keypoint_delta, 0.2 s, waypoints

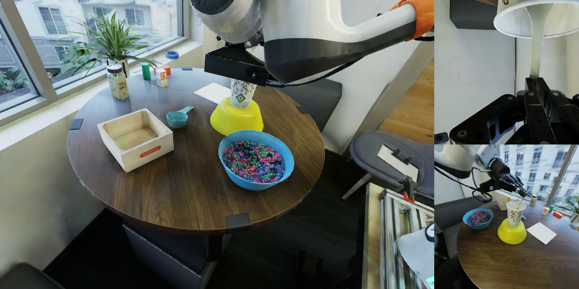R 113 156 585, 34 40 85, -93 0 37, 8. Camera 396, 6 67 74, 100 -10 0

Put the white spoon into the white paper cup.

R499525497488501505503502497
